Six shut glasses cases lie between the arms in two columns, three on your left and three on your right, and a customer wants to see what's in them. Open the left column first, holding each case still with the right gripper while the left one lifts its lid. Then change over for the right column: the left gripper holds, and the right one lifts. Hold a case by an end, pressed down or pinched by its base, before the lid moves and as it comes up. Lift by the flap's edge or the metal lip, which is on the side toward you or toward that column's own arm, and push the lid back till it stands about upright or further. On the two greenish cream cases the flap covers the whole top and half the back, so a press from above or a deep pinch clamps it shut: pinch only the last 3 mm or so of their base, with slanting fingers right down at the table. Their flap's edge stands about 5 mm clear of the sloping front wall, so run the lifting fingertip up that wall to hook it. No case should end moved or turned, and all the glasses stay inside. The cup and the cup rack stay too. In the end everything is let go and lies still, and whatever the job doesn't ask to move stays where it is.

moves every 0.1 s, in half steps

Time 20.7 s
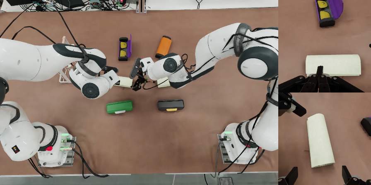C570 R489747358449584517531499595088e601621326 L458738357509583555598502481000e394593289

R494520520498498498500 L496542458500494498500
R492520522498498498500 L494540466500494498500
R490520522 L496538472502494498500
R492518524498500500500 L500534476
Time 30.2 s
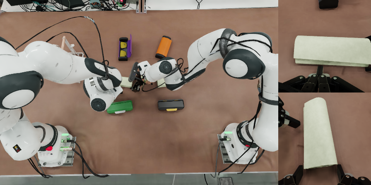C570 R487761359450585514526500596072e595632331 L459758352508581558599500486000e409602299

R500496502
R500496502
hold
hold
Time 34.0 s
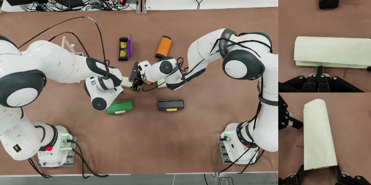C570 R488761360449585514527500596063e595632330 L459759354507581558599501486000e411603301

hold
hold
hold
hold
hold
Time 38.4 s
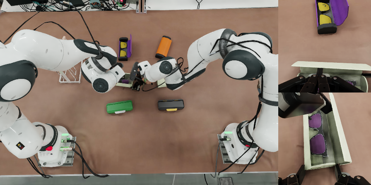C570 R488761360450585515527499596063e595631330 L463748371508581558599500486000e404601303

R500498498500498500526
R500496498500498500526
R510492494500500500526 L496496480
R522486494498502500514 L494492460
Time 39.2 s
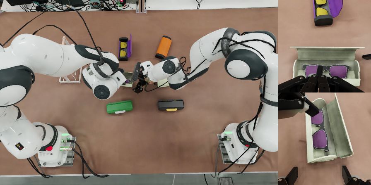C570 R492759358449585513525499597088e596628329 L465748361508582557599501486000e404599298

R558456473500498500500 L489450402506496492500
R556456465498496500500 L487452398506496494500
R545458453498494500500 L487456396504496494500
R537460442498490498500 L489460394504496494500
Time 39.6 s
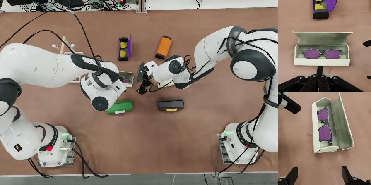C570 R497755354449585511521499598088e598623326 L466744347509581558599500486000e400595290

R531464436498488498500 L489462394504496494500
R525470450498490500500 L487468422504496494500
R519476452498488498500 L489472422504496494500
R511480450500486498500 L489474418504496494500
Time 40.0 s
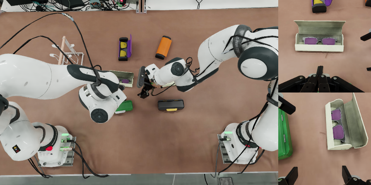C570 R498752346448585507514500599088e601620325 L467741335509581558599499486000e398593284

R503480442498484498500e532486508 L491476406504496496500
R503484454498490500500 L491476424504496496500
R497490452498488500500 L493480422504498496500
R493492448498488500500e510498504 L493484420504496496500
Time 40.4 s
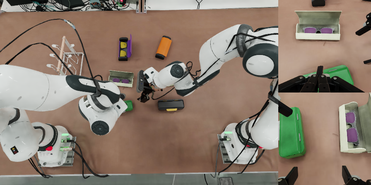C570 R496751338448585502505500600088e604619326 L467741323507581558599500487000e397592279

R483490442498484502500 L493488410502496496500
R487492454498488500500 L493488428504496494500
R481500456498486502500 L495500432504498494500
R478508460498486504500 L493510440502496496500
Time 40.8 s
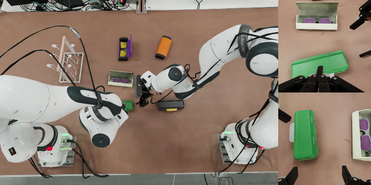C570 R493749331448585499497499600088e604619327 L468741311507581559599500487000e397592276

R474512458496486504500 L493518442
R472514462496488504500 L493524446
R470512466496490504500 L495526454
R470512478496492504500 L496528468
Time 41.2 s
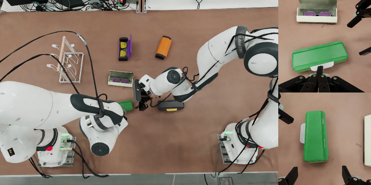C570 R491750324447585495489499599088e603621327 L467744304507581559599501488000e399593275

R470512486498494504500 L498528478
R472512492498496504500 L502526488500496498500
R474512494498496504500 L508524492
R474512492498496504500 L512522492
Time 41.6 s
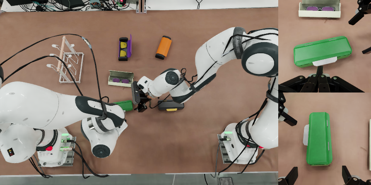C570 R489751323447585494486499599088e602622328 L466748303504581558599502490000e403594276

R474512492498496504500 L512522492
R474512492498496504500 L514522494
R476510494 L514516494
R480508496 L514510496
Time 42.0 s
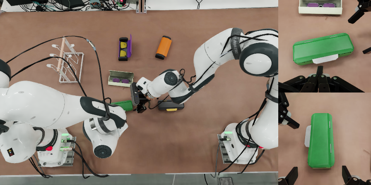C570 R488752321447584493484499599088e601623329 L466750302503582558600503491000e406595278

R482506500 L514504498502502494500
R484504500 L514502500502502494500
R486504500 L514500500502502494500
R486506500 L512500500502502494500
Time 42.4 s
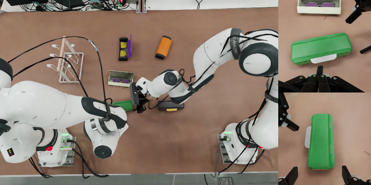C570 R487752321447584492484499599088e601624329 L467751302505581558600501490000e406595278

R488506500 L506502500
R490506500
R494502500
hold
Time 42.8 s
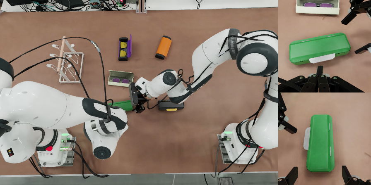C570 R486753321446584492484499599088e600626330 L467751302506581559599500490000e407595278

hold
R502496500
R504496500
R504496500
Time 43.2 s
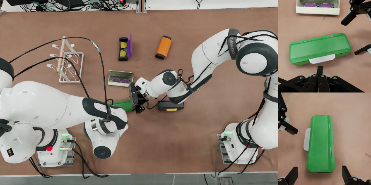C570 R486753321446584492484499599088e600626330 L467751302506581559599500490000e407595278

R504496500
R504496500
R504496500
R504496502
R500508500 L498510498
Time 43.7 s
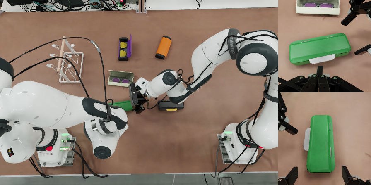C570 R486753321446584492484500599088e600626330 L467751302506581559599500490000e407596278

R494518500500502500500 L494520498
R492526500 L492528500500502500500
R486532500 L490532500
R486530500 L492530500
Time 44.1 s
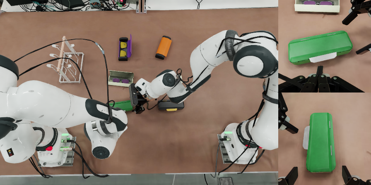C570 R486755321446584492485500599088e598627329 L466754302507581559599500488000e410597279

R486528500 L496526500
R488524500 L500520500
R490522502 L502516502
R492520502498500502494 L502510502
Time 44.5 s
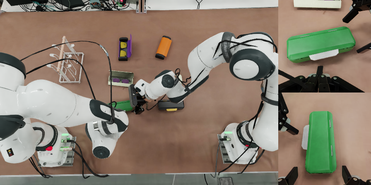C570 R485757321446584493486499599088e595627327 L466757302507581558599500488000e413598281

R492516502498500502494e480512494 L502508502
R492514500498500502490 L500504504
R492512500500500502495 L500502504
R490510500500500502491 L500502506
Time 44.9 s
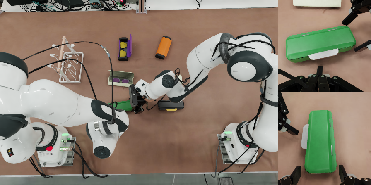C570 R485758321446584492486500599078e594628326 L466758302507581558599500488000e413599281

R492508500500500500495e492510500 L500500506
R494504500e502508508 L500500506
R498502504 L498500504
R502502506500500500485 L498500504
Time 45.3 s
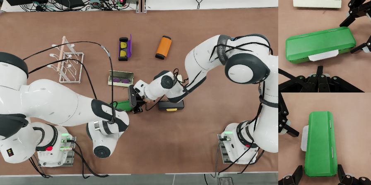C570 R484759321445583493486500599073e592628326 L466758302507581558599500488000e414599281

R504502504500500500485
R502502500500498500485
R502500498500498500494
R502500498500498500494
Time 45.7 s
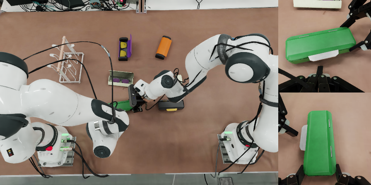C570 R484759321445583493486500599064e593629326 L466758303507581559599500489000e414599281

R502502498500498500494
hold
hold
hold
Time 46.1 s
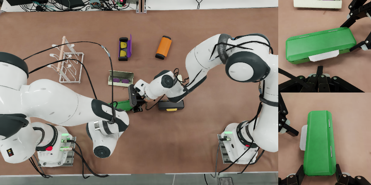C570 R484759321445583492486500599064e593629327 L466758303507581559599500489000e414599281

hold
L500500504
L498500508
L498500512
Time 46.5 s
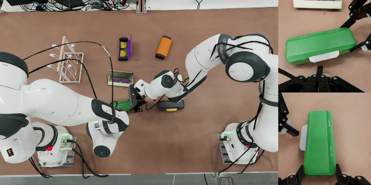C570 R484759321445583492485500599064e593629327 L466758303507581559599500489000e414599282

L498500514
L496500516
L496500514
L498496512
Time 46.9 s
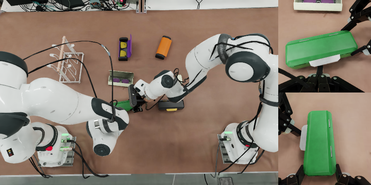C570 R484759321445583492485500599064e593629327 L466758305507580559599500488000e414599282

L498492510
L498486510
L496480512
L496464516
L496448520
L494430532
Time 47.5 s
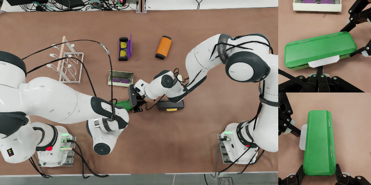C570 R484759321445583492485500599064e593629327 L467757306507580559599500488000e412598282

L488416542
L479416552
L473422556
L472440542
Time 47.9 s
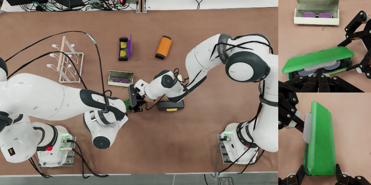C570 R484759321445583492485500599064e593629327 L468748313508580560599500488000e404595280

L472454536
L472466528
L474472526
L476474522
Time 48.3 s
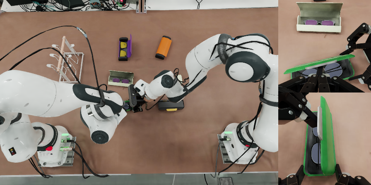C570 R484759321445583492485500599064e593629327 L466745318507580560599500488000e400593279

L478476522
L478478520
L478480520
L480480522
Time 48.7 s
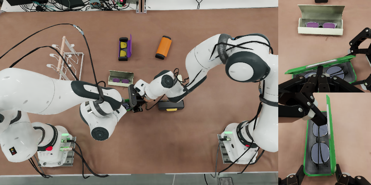C570 R484759321445583492485500599064e593629327 L465744320506580560599500489000e399593280

L480480522
L482480518
L486480512
L488482508
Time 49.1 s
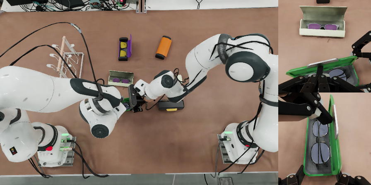C570 R484759321445583492485500599064e593629327 L465744322505580559600500490000e399593280

L488482506
L488482504
L488482504
L488482504
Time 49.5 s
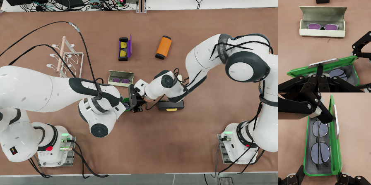C570 R484759321445583492486500599064e593629327 L464744322506581559599500489000e398592280

L490484504
L494490502
L498496500
hold
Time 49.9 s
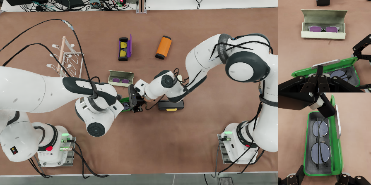C570 R484759321445583492486500599064e593629327 L463741323507581559599500488000e394591278

L502504498
L502506498
L502506498
L502506498
L502506498
L502506498
L502506498
L502506498
R502500498500500500524 L502506498
R504498498500500500524 L504506498
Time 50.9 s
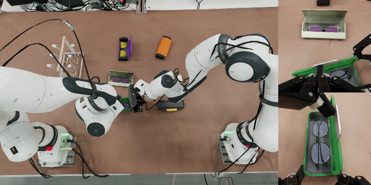C570 R484759321446584492485500599070e593629327 L463741323507581559599500488000e394591278

R520490500500500500524 L502502484
R530474512502500502514 L500498468
R550446531 L514472460500502500500
R569422545506504504500 L527448454
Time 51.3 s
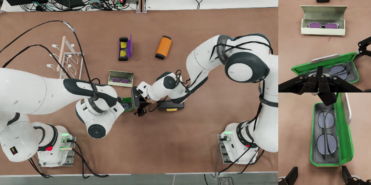C570 R490761319447584489484503599088e594628326 L463742319506582557599501488000e395591277

R575410567508510504500 L542434480504506500500
R575406583510514502500 L558424511508508496500
R571410591512516502500 L562426531508508496500
R567420595512516502500 L561440545508506496500
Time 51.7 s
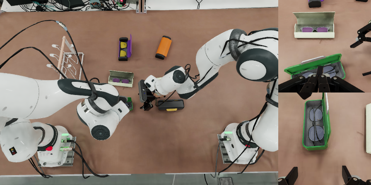C570 R500754328447585494490500599088e600620325 L471734319509581558599500484000e392591275

R563428597510516502500e578442495 L561454557506504498500
R561434595508516502500e584452505 L559464563504504498500
R559440597508516500460 L561478569
R559444601508516500460 L563490571502504500500
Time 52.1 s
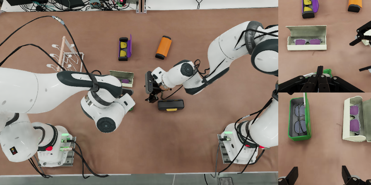C570 R509750339448585500498499600080e611616327 L479728328511579560598500482000e393591277

R557446601510516500460e588470509 L567500571502506500500
R557450599510516502460e574472501 L569506575502508500540
R555454599510516500460 L573508577500510500540
R553452601510514500460 L573508577500510498540
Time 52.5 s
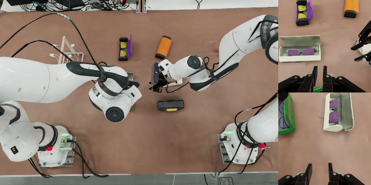C570 R517747351449586505506498600030e623615331 L487728338511579560598501480022e399593282

R553450603510514500463 L573510579500510498540
R553454605510514502478e562478493 L573510579502510498540
R553458605508516502493e556482493 L573512579502510498540
R553462605508516502500 L573514579500510496534
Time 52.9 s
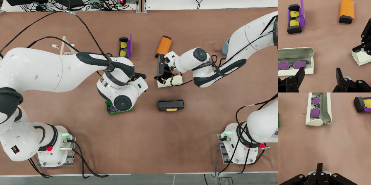C570 R526745363450586510513497599000e632614333 L495729349513579560597501478074e405597289

R551460603508514502500 L573514581500510496521
R551460605508514502500 L573516583500510498509
R549462607506514504500 L571516585502510498500
R547466607504516506500 L573518583502510498500
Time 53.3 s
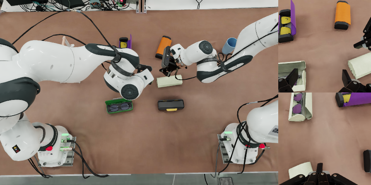C570 R534743376452587514520495598000e640614333 L503731361515579560597501475089e411602296

R545470607504514506500 L573520583500510498500
R543474611504514508500 L573520583500510498500
R539474616504514508500 L571522585500510496500
R537472622504516510500 L571524585500508496500
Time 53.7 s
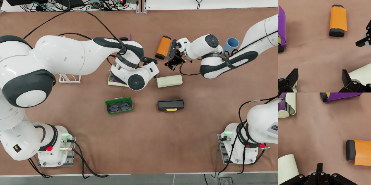C570 R543742386453587517526495596000e648615334 L511734372517579559596501472089e417608303

R535474626504516510500 L569526585498508498500
R535474626504514510500 L569528585498508498500
R537476628502514510500 L569530583498508498500
R523476602504510510500 L555522559498504496500
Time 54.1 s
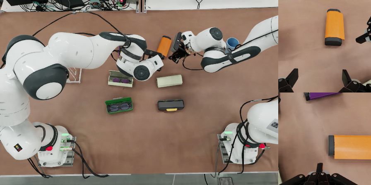C570 R550743399453586519532497595000e654620337 L518737385518579559595502469089e422616310

R523478604504512510500e540538520 L555524559496504496500
R527482608504512510500 L557526561496504498500
R535484620504514508500 L561528571496506498500
R527480604506512508500 L551522555496504496500
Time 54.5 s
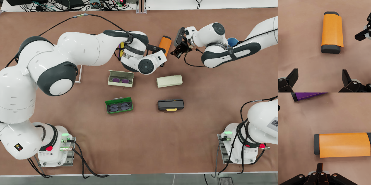C570 R554744408452586520537498593000e659625339 L523741394518579558594502467089e425623315

R527488604506512508500 L551528555496504496500
R525494600504512508500 L549530551496504496500
R527498602504512508500 L549528551496504496500
R527498600506512508500 L545528547
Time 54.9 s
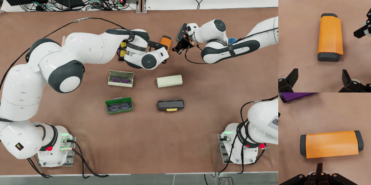C570 R557745416452585522541500591000e661629341 L528745401519580557594502466089e428631320

R525496592506510508500 L542524540
R521498580506508506500 L536520532498502498500
R515498572506508504500 L532516524
R513496566506508504500 L528514520
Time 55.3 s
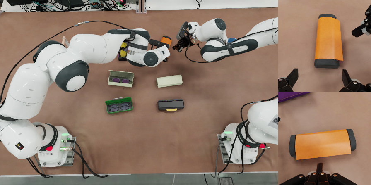C570 R558748421451584522543502590000e663634344 L531749406520580557594502465089e429637323

R511496564508508504500 L524512516498502498500
R509496562508506502500 L522510516
R507494562508506502500 L520510516
R507492562508506502500 L520510514
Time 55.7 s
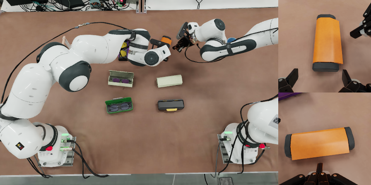C570 R559751423451584522544502590000e663636345 L532751408520580557593502464089e430640324

R507488560508506502500 L518506510
R509486556508506502500 L516504506
R509484552508506502500 L514500502
R511482552508506502500 L514498500
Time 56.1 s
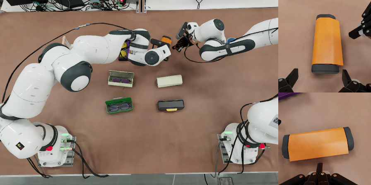C570 R559752423450584522545503589000e662637345 L532752409521580557593502464089e430642325

R511480550510506502500 L512496500
R509480550510504502500 L512496500
R507482544508504502500 L508498500
R504488530506502502500 L504500502
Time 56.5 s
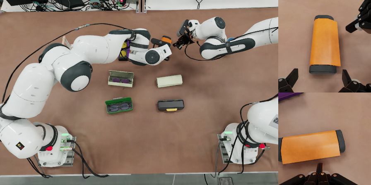C570 R560749429451583525546500589000e662637345 L534751409521580556593500464089e430642325

R500494514
hold
R498502498
hold
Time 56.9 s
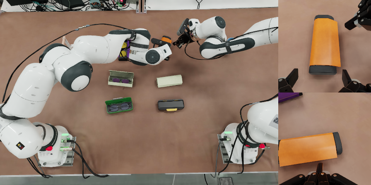C570 R560749430450582526547500588000e662638346 L534752409521580556593500464089e430643325

hold
hold
hold
hold
R502512498 L502512500
